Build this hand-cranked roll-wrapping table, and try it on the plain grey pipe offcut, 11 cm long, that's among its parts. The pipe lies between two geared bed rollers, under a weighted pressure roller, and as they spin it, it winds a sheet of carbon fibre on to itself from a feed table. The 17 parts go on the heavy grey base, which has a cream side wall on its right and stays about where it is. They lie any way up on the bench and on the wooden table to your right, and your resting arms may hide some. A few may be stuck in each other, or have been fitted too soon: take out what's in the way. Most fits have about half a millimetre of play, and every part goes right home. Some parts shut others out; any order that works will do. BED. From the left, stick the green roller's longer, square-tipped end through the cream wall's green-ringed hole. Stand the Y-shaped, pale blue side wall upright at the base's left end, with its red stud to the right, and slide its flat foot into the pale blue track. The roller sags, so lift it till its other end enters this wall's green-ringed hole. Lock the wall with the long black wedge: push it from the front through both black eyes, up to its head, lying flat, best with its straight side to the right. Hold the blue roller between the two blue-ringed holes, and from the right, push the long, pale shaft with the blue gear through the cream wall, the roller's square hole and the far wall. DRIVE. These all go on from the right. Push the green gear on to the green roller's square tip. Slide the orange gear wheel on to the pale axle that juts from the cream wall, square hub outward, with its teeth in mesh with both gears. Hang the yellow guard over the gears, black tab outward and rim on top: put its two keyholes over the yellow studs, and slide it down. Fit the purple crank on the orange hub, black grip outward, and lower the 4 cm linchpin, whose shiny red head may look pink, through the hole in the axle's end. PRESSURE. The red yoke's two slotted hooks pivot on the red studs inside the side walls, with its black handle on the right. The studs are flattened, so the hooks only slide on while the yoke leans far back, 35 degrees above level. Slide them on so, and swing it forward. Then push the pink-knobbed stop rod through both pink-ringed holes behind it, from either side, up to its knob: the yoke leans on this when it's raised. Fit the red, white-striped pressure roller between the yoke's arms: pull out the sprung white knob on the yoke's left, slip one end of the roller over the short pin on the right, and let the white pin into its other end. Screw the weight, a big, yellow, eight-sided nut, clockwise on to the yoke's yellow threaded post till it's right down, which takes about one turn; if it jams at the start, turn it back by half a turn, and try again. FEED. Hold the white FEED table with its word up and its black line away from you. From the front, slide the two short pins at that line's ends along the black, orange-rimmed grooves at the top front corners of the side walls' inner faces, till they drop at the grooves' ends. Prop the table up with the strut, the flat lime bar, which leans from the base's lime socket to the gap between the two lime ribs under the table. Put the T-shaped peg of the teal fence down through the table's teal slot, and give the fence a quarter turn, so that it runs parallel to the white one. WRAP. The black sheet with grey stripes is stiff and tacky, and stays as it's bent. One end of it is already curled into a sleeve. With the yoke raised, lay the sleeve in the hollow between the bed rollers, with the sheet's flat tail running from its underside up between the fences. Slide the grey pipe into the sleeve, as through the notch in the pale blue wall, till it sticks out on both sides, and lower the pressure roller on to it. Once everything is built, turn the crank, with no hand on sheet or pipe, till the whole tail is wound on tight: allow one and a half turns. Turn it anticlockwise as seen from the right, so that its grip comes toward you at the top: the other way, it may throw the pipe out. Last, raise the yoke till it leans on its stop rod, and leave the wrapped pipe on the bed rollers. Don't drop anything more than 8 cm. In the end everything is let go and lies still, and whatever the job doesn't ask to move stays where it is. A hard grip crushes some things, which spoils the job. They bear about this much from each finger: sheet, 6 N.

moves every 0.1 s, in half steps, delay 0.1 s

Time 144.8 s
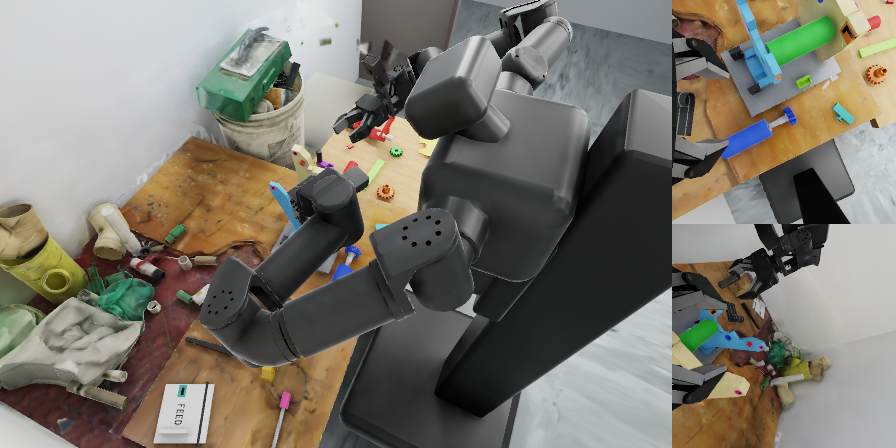C554 R508684450429526435439523576064e625634485 L498710382506599513568506427070e472655304

R497512527526476515500 L513540474503476492500
R497520527528474515500 L515540476503478492500
R497526527528474513500 L513538476505478491500
R497538528527474511500 L513538474505476491500
R497548530527474511500 L513540474503476492500
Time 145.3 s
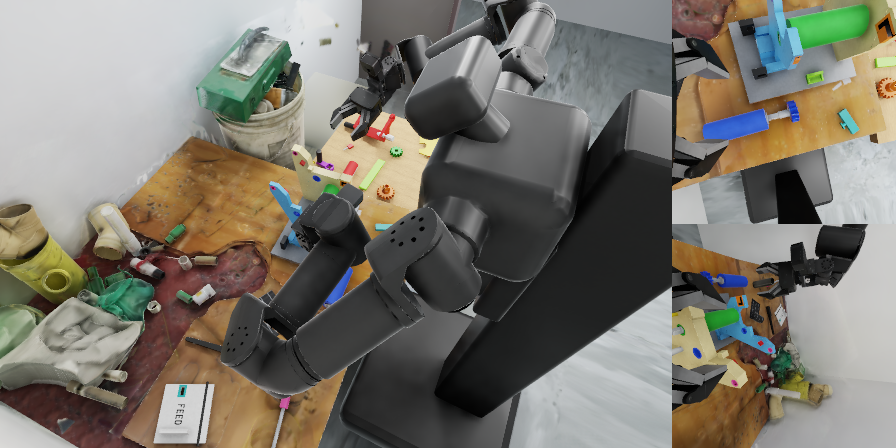C554 R507689456441534427422496562064e612629491 L500721376510598518582503443070e481666296

R501556530525476509500 L513538476503478494500
R501554526521480506500 L508532481501482494500e553540466
R502546520517484504500 L508526483501484494500
R501526510510490503500 L507516491502490496500
R501520508508492503500 L501512492502492498500
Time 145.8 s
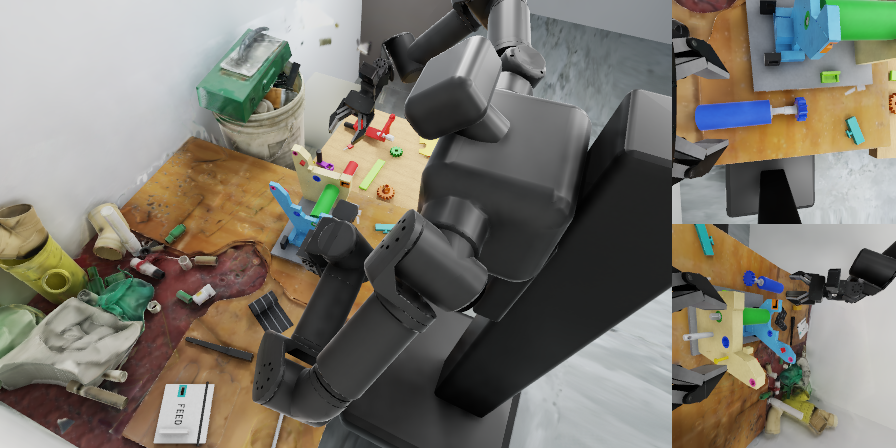C554 R507700462450543425413482547064e596625495 L503728371512597521589499455070e492674288

R499520508508492503500 L499510494502492500500
R497520510508492503500 L501512492500492498500
R499516508506494503500 L499510494500494498500
R498514504504494504500 L498508496
R500512502504494502500 L500508496502496500500
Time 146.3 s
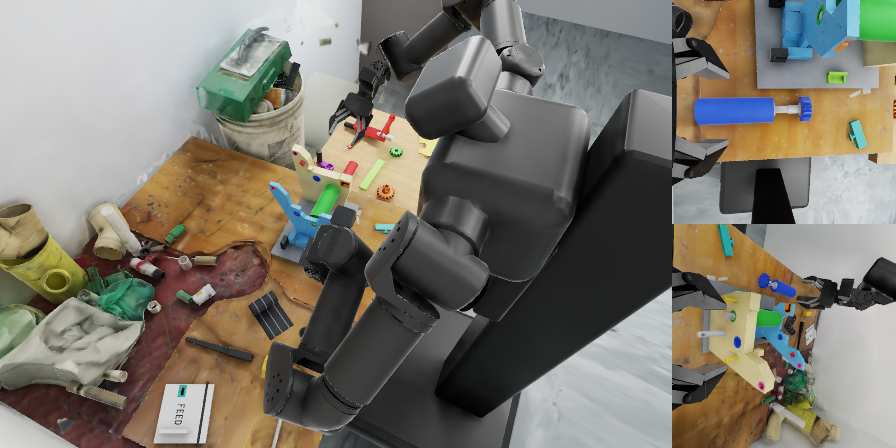C554 R507704465454547425411477540064e591626495 L504730370513597522591497460070e497676285

R498512504504496502500 L500506496502494500500e525516491
R498510504504496504500 L502506496e525516493
R498510502504494504500 L504508498500496498500
R498506500 L500504500
hold
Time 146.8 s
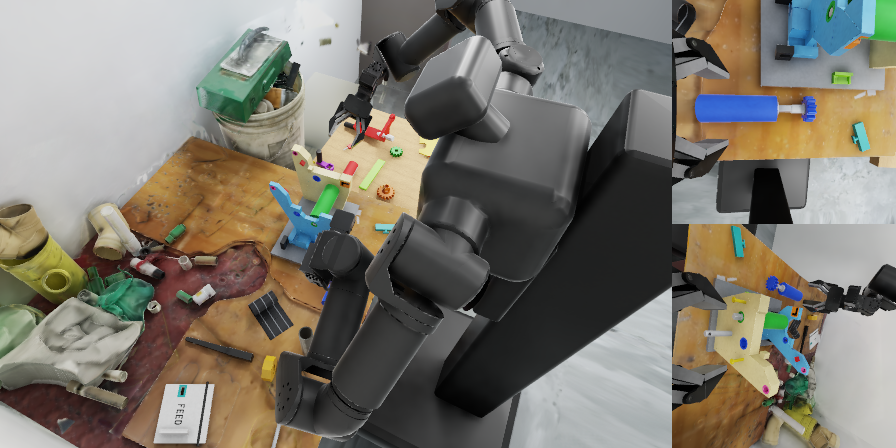C554 R507706466456549425410474536064e588627495 L504732368512597523593497463070e500678283

L498500504
L498500504
hold
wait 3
L503524506
L505544509
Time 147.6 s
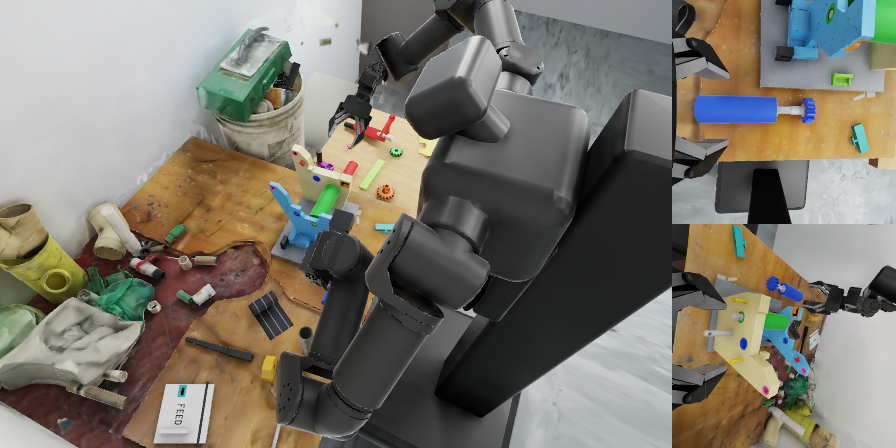C554 R507706466456548424410474536064e587627495 L503734370511596524593498463070e502679283

L511542505
L509534505e534518498
L505530506502498500500e532518498
L508528503
L504520504
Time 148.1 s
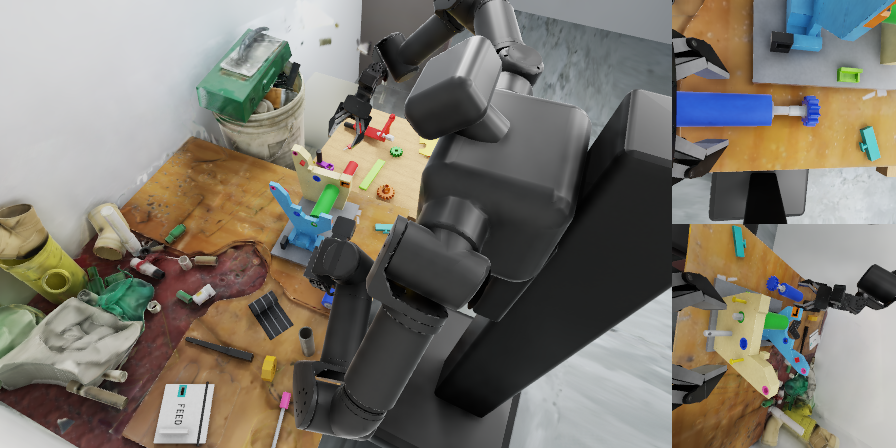C554 R507706466456548424410474536064e587627495 L505743371511596524593498464070e508683284

L504516504
L502512502
L502510502
L502510504e518510502
L502512502e522512502
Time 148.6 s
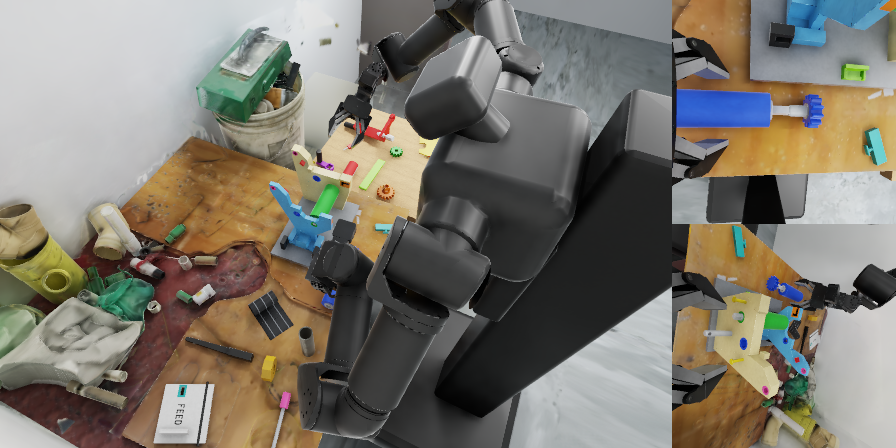C554 R507706466456548424410474536064e587627495 L505745372511596524593498464070e510685284

L504514502
L502510500
hold
hold
hold
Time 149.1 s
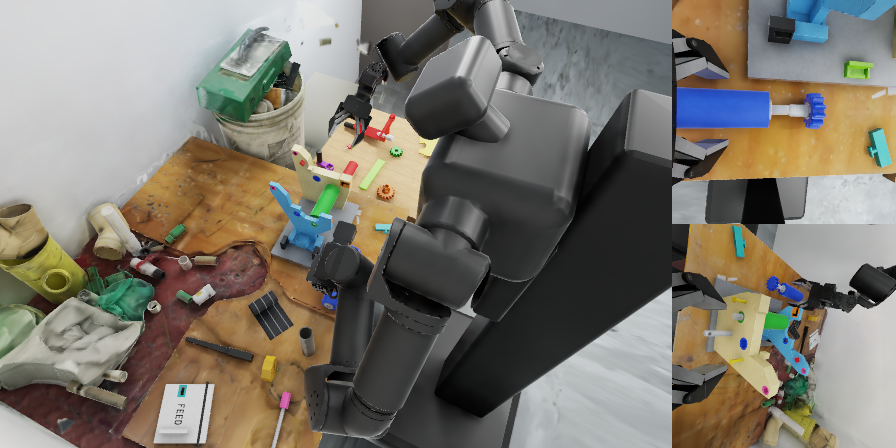C554 R507706466456548424410474536064e587627495 L505748372512596524593498464070e513686284

hold
L500500502500502500460
L500500502500502500460
L502500500500500498460
L502500500500500500460
L500500500500500500460
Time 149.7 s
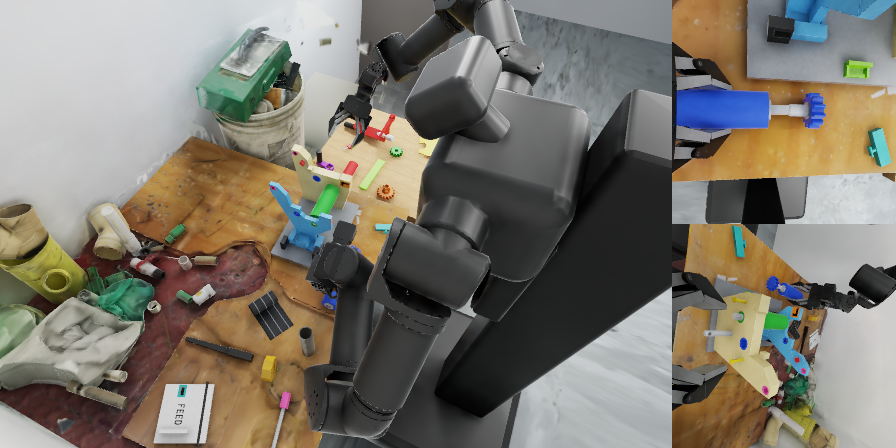C554 R507706466456548424410474536064e587627495 L505748372512596524593498464044e512686285

L500500500500500500460
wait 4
L504460500500502500490
L506422501500506498490
L513414509506520499490
L525426509510532499490
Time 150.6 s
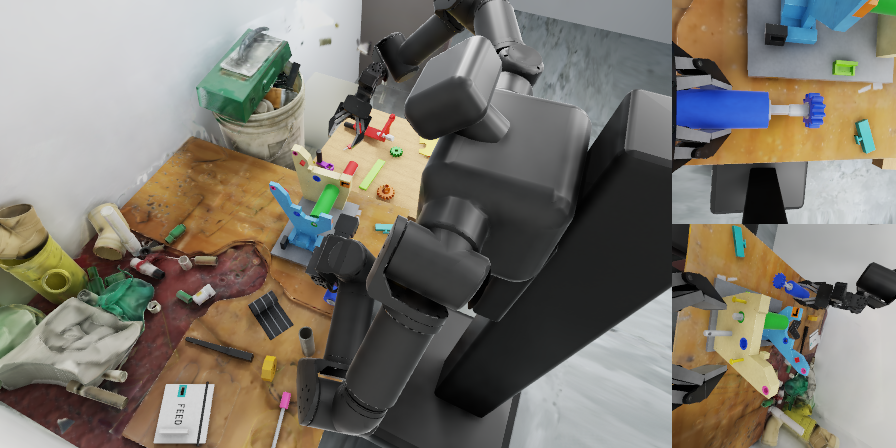C554 R507706466456548424410474536064e587627495 L508736373516596524591496458044e508684285

L535442504510538497490e486482483
L535450504509538495490e494486485
L529450505508534495490
L525442507508536495490
L502420516506530497490
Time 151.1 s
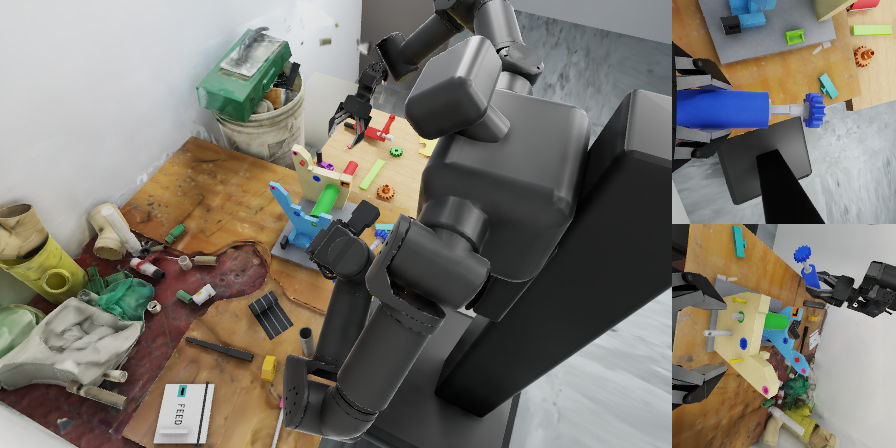C554 R507706466456548424410474536064e587627495 L518722374530593523571495429044e500679285

L478404521504522498490
L451398530502510500490
L435400529498500502490e414448556
L427404534496496502490e408432561
L424404537494496505490
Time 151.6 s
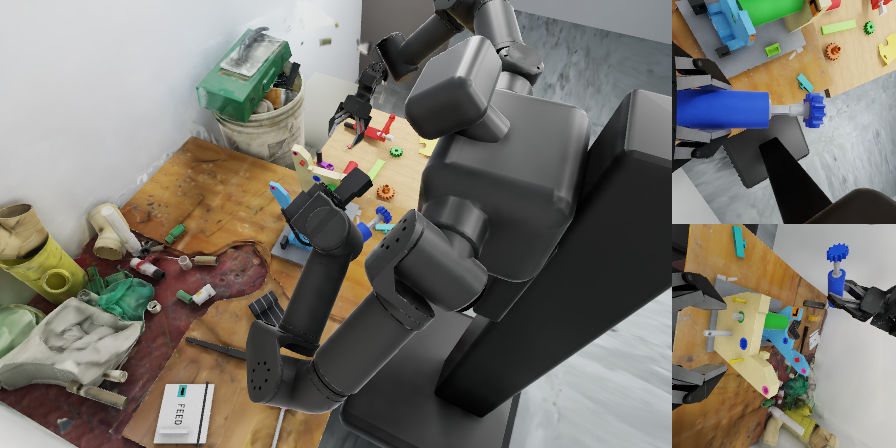C554 R507706466456548424410474536064e587627495 L508699379536592517564489424044e485670296

L427412552494494503490
L429420566494494503490
L444446571494494503490
L459466569496496502490
L471478564494496501490
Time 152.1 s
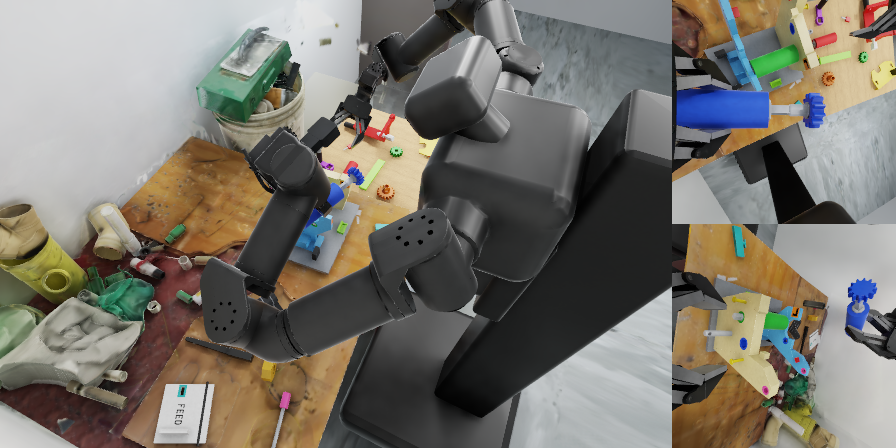C554 R507706466456548424410474536064e587627495 L494683394536592513567484427044e471654313

L480486540e482456538
L485494544496498500490e486460540
L481498561
L480500573496498500490
L487500546
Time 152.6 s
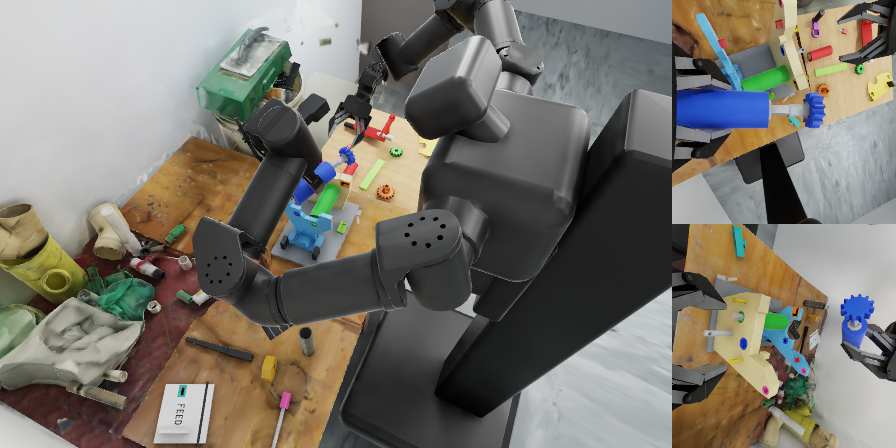C554 R507706466456548424410474536064e587627495 L490682408536593510568481429044e468646327

L489502546496496500490e497464543
L489506562e500458554
L482502572496498502490
L489502546
L496520539496488500490
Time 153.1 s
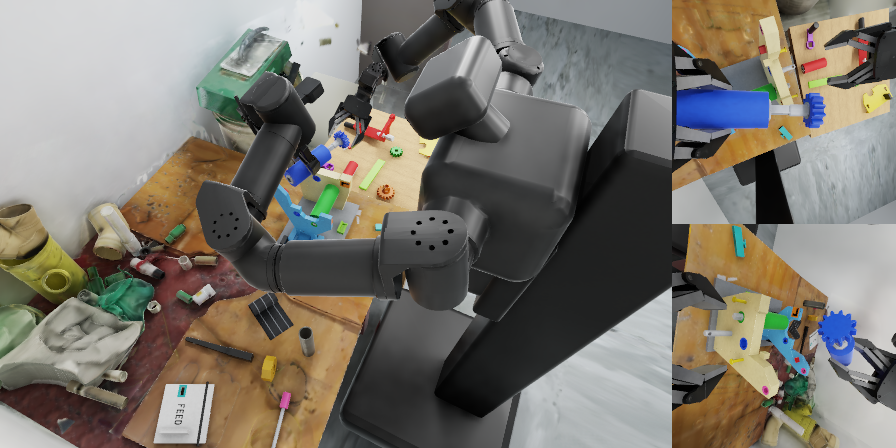C554 R507706466456548424410474536064e587627495 L488683422537593508569478431044e469642340

L497540547494480501490e515498547
L503544544494482499490e517498546
L504546518494478501490
L508552501496474500490
L516550496498478498490
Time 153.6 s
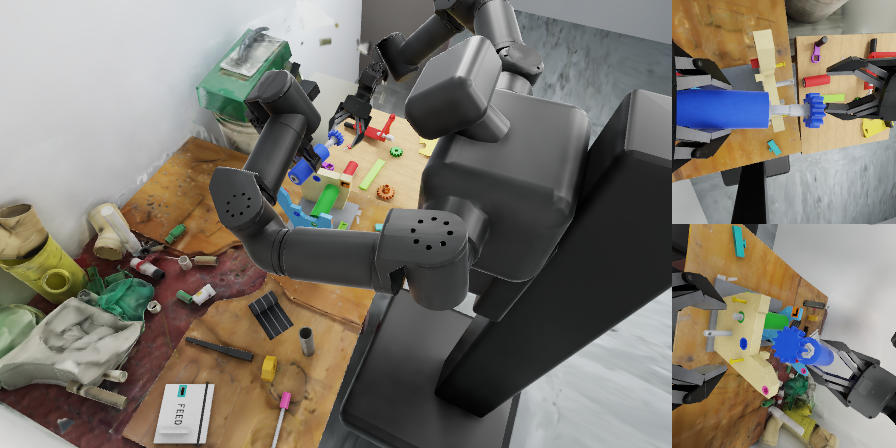C554 R507706466456548424410474536064e587627495 L489695429535593510582475448044e473644348

L510524499500488498490
L508518499500490500490
L506520499500488502490
L510524497500490500490
L508518497500492500490
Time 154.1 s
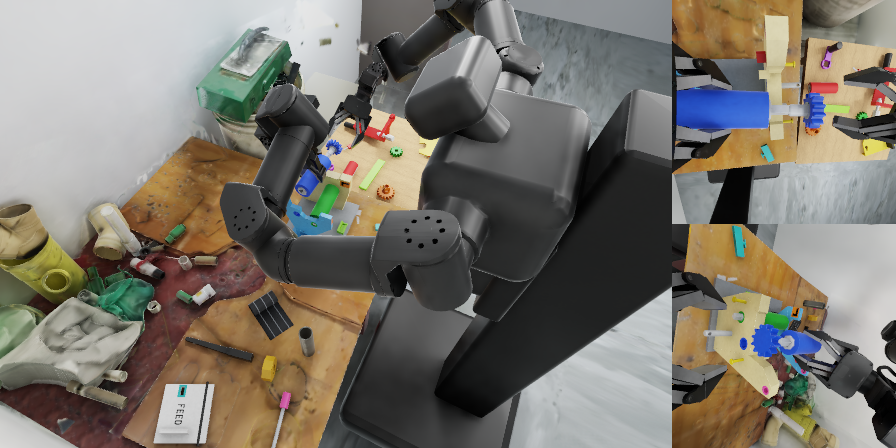C554 R507706466456548424410474536064e587627495 L491702428534593513587475458044e475651348

L504514498500492500490
L504510500
L500506498500494500490
L494506499500492502490
L490504499500492502490
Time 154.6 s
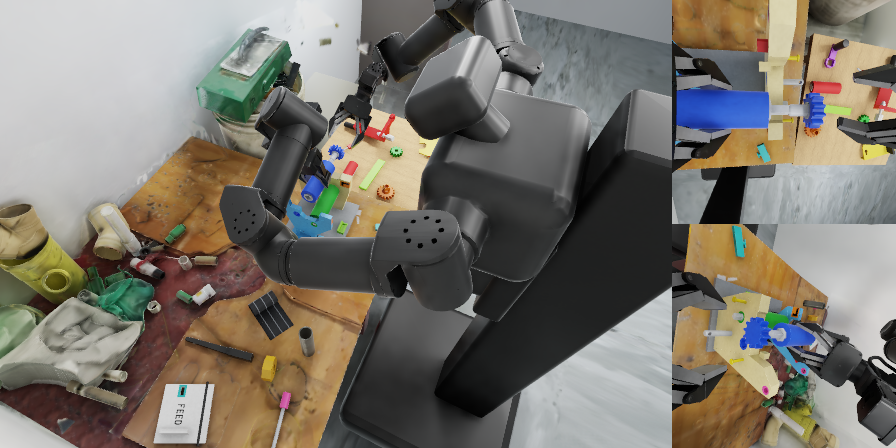C554 R507706466456548424410474536064e587627495 L493706427534593515589474462044e475651348

L494506499500494500490
L492502499
L494500499
L496498498
L496498500
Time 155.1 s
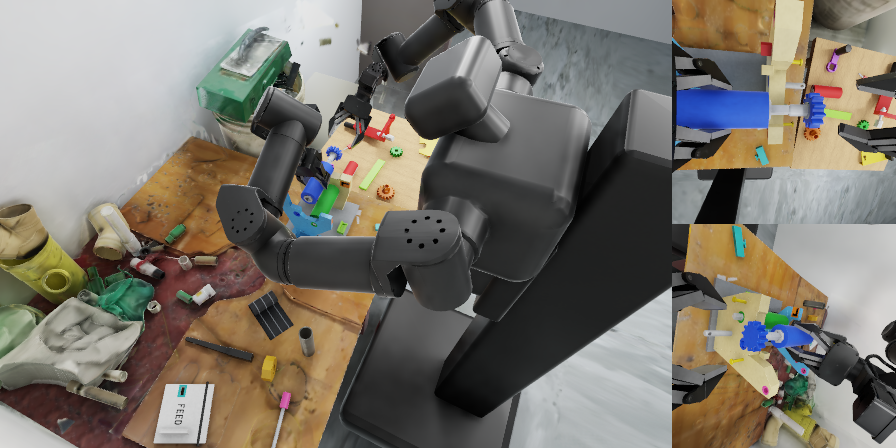C554 R507706466456548424410474536064e587627495 L493707427534593515590473464044e474650347

L494498501
L494498501
hold
hold
hold
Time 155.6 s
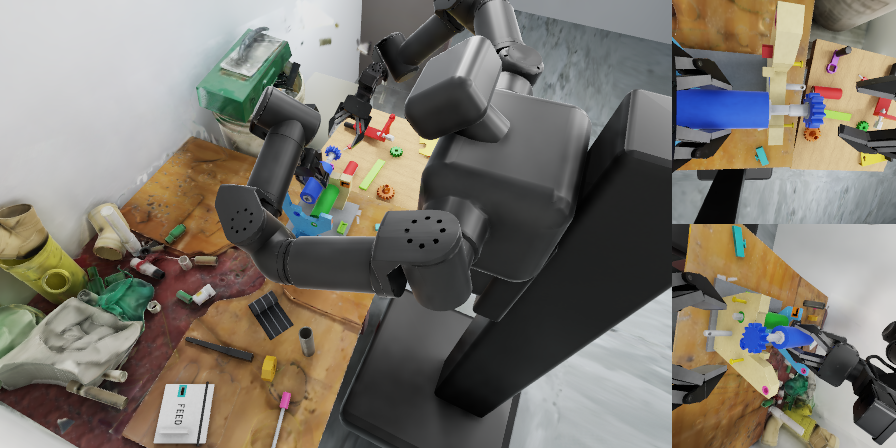C554 R507706466456548424410474536064e587627495 L492706427533593515590474465044e474650347

hold
R489500475500500498500
R481502456
R483498460498498498500
R488498469
R487498471498500500500
R489498471
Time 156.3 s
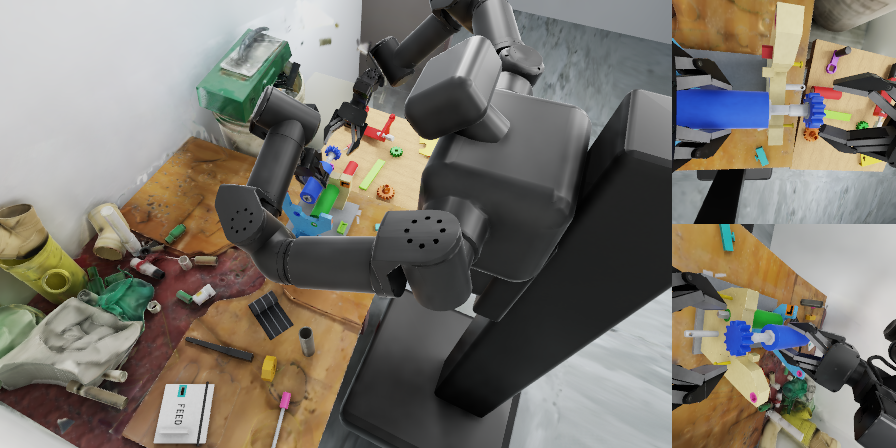C554 R503707457456548424410475536064e585626495 L492706427533593515590474465044e474650347

R489500477498498498500
R492500481
R494500487
R497500488
R496500486
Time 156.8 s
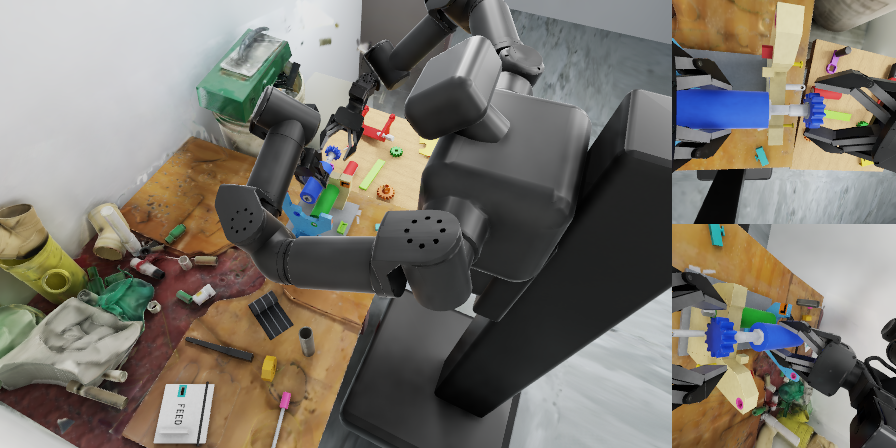C554 R501707453457548423410476536064e583626495 L492706427533593515590474465044e474650347

R494500487
R494498487
R497500490
R498498496
hold
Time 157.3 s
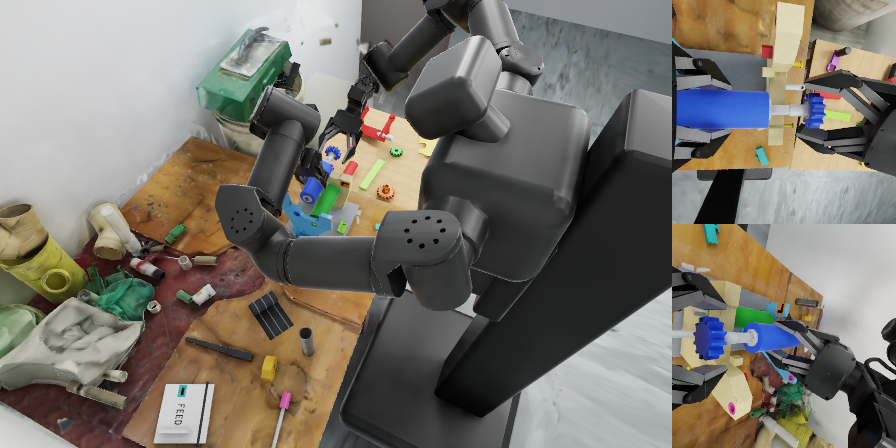C554 R500707450457548423410476535064e582626495 L492706427533593515590474465044e474650347

hold
hold
R500500500500500500460
R500500500500500500460
R500500500500500500460
R500500498500500500460
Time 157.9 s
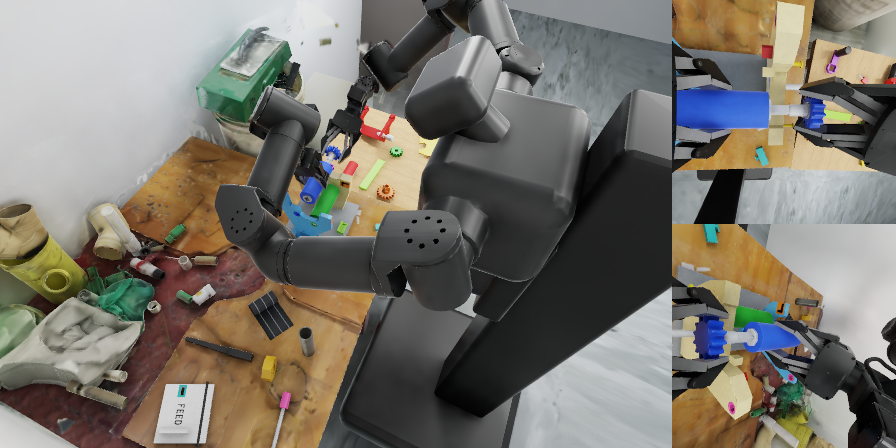C554 R500707450457548423410476535044e582626495 L492706427533593515590474465044e474650347

R500500500500500500460
R500500500500500500460
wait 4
R502500504
R505500509
R506500515
R508500517
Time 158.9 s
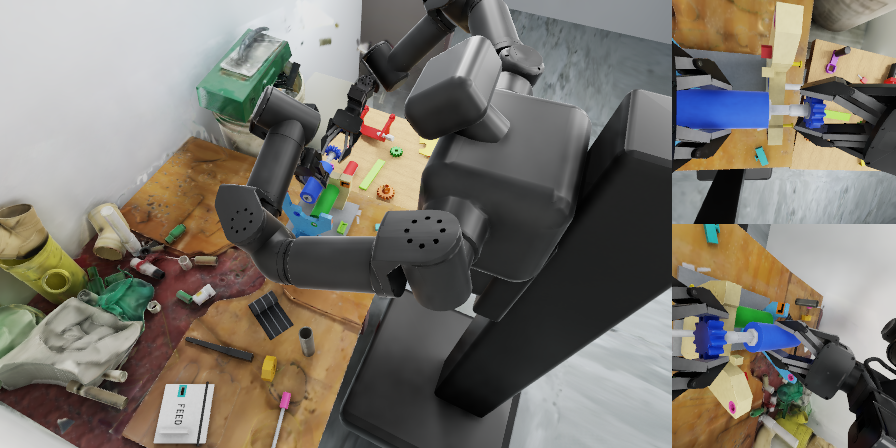C554 R501707451458548423409476535044e582626495 L492706427533593516590474465044e474650347

R506502513
R505502511
R506502513
R508502515
R505502511
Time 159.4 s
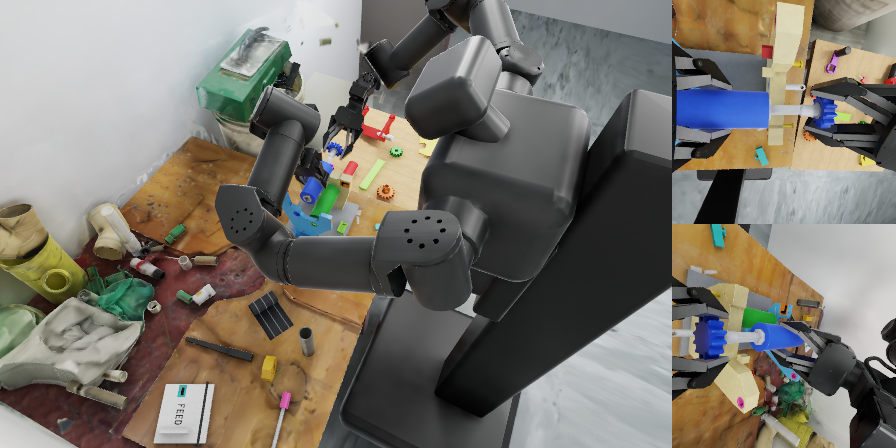C554 R502707454458548423409476535044e583626495 L492706427533593515590474465044e474650347

R503502508
R502502504
hold
hold
R511502525
R519502548
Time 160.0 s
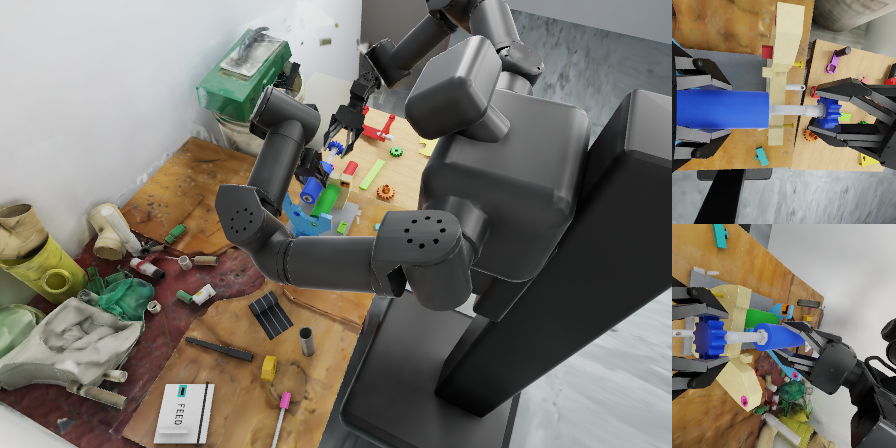C554 R503707457458548423409476535044e584627495 L492706427533593515590474465044e474650347

R523502560
R523502560
R523502560
R523504560
R523504560
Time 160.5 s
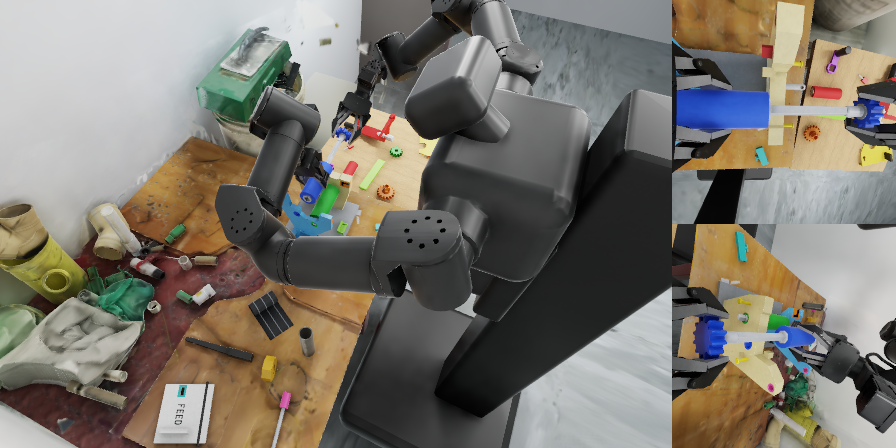C554 R509707472458547423409476535044e585630495 L492706427533593515590474465044e474650347

R523504560
R521510562
R519516564
R503538542
R488550517
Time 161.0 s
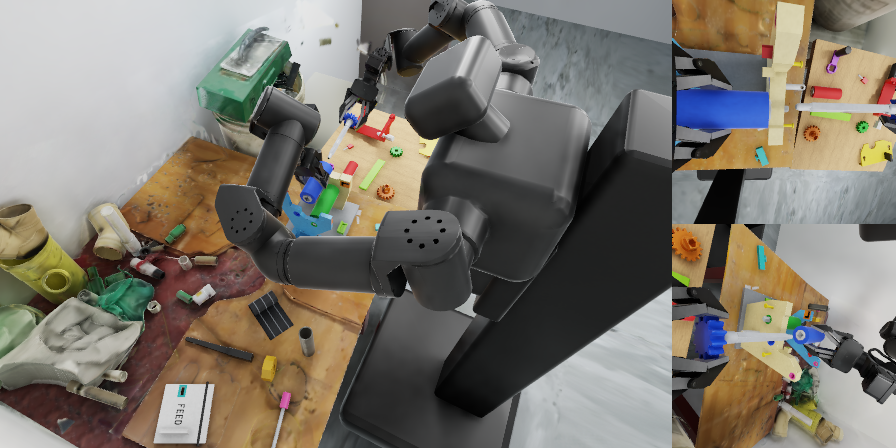C554 R513709487456548424410476536044e582637494 L492706427533593515590474465044e474650347

R486550502
R494530501
R494524499502500500490
R490520501
R490522499
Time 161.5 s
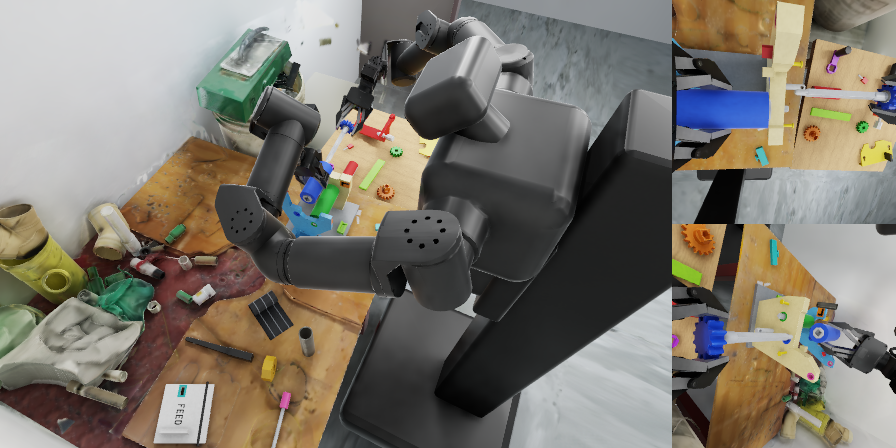C554 R510717488457548424410476536044e576646491 L492706427533593515590474465044e474650347

R492520499
R494516499
R494512499
R494512501
R494514499
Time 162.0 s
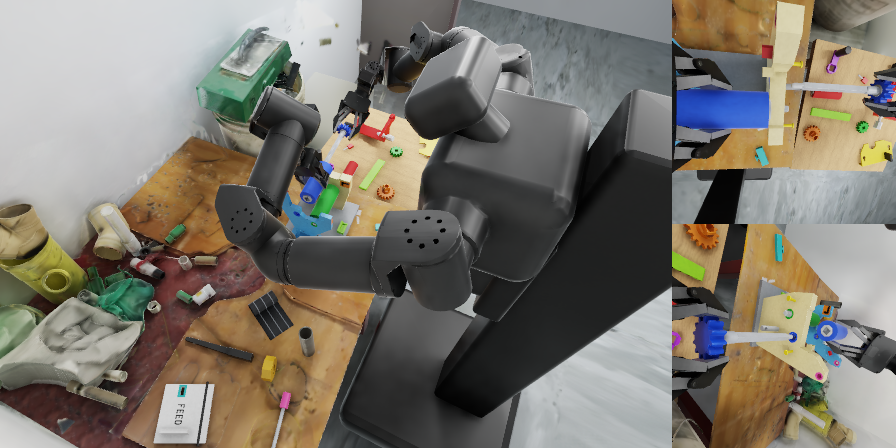C554 R508721488457548424410476536044e573652488 L492706427533593515590474465044e474650347

R494512499
R498506498
hold
hold
hold
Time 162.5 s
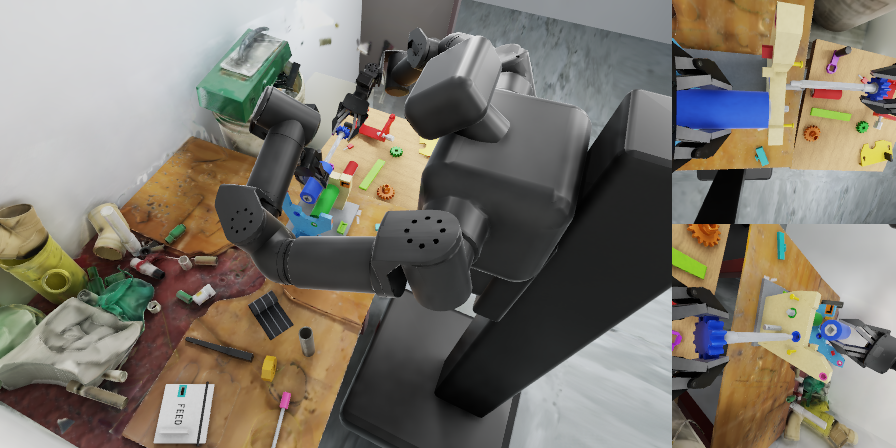C554 R507722488457548424410476536044e572655487 L492706427533593515590474465044e474650347

L496514500500500502490
L494524501
L496522498500500502490
L496518500
L496518500e496490496
L498518500500500502490e494486497
